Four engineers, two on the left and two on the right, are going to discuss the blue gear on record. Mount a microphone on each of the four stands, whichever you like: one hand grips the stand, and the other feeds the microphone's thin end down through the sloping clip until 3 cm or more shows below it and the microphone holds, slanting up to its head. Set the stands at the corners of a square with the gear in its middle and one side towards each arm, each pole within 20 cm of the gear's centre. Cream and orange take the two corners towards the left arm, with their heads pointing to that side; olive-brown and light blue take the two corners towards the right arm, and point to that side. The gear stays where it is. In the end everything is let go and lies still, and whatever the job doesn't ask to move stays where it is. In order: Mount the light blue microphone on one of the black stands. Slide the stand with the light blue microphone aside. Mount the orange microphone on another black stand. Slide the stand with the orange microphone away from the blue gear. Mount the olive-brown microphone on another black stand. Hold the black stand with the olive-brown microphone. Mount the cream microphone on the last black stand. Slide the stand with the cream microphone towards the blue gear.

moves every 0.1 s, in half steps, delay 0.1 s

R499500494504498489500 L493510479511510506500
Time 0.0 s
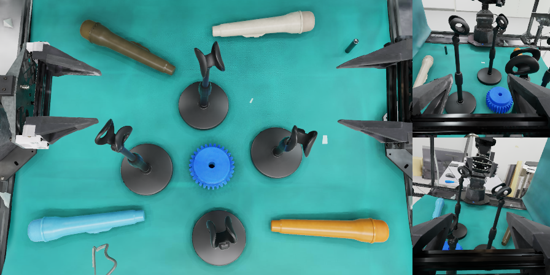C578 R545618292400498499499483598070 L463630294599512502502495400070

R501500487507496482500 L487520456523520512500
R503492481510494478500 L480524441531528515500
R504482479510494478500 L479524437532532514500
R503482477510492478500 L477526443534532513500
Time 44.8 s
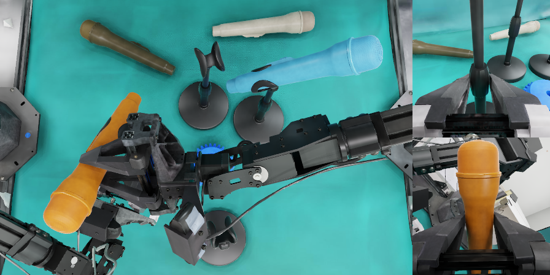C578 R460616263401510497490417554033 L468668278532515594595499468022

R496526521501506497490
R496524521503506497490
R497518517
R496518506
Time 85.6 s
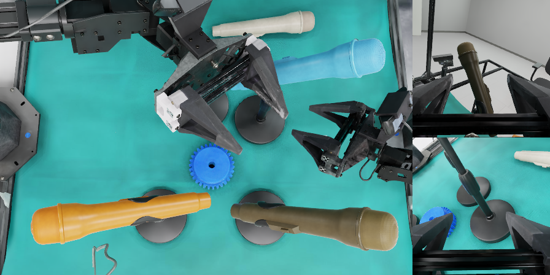C578 R546669299421535550561538570070 L520603274565490424425476439070

R507506556475538498500 L487502558510506498500
R505506555475536498500 L488510558511506500500
R503506556473538499500 L489518559510506502500
R503506556473538499500 L490524561510504502500
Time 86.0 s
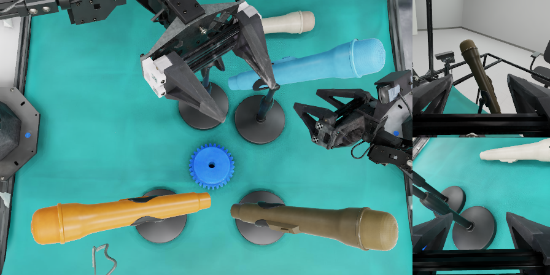C578 R551672312438547563578546543070 L515601283560495420421484441070

R502504554474538501500 L489530564509504505500
R502504554474536501500 L487532565509504505500
R503506556474536501500 L485532564510506502500
R501506556474536501500 L482534567510506502500
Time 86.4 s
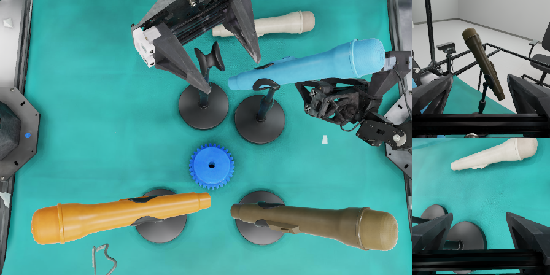C578 R555675321454558568586549517070 L511605293557502418418488444070

R502506558474538501500 L480536568510506502500
R502506558474538501500 L478536569508504503500
R502508558477536502500 L477538567510504502500
R502508558475536502500 L477540563511504504500
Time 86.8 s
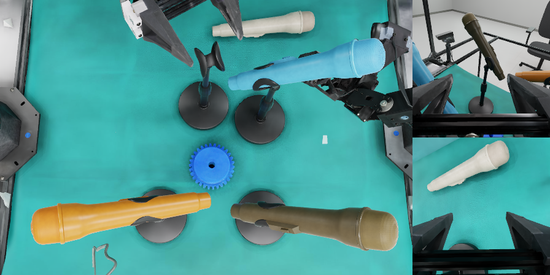C578 R558677331471568567587548488070 L505609303553508415416491447070

R500506559476536504500 L480546559511504504500
R498504560476538504500 L480546555511506504500
R494504560477538503500 L483552549509506505500
R491504559478538505500 L485556546509506505500
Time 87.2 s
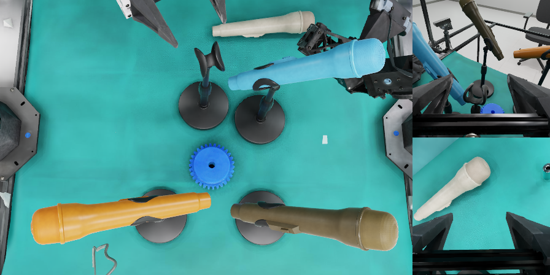C578 R561680340487578561581544462070 L500616311548515414413494450070

R488504556478538505500 L492562536509506505500
R484502553478538505500 L494566531511506504500
R478500549478538505500 L499572522511508504500
R473498547478538505500 L502576519509508505500
